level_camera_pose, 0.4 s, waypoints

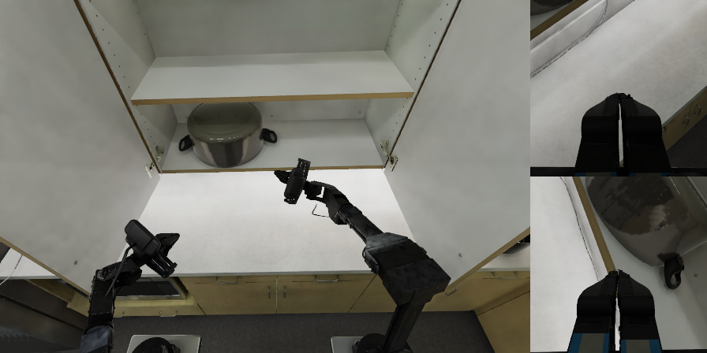R 25 668 614, -71 24 66, 34 -70 63, 0. L -268 655 366, 43 48 77, 78 24 -58, 0. Camera 1077, -2 74 67, 100 3 0
R506667404429524566534430563000 L433664341543548577578524442000

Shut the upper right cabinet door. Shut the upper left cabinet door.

R514667393433527569545440566000 L432664342542549576580520443000
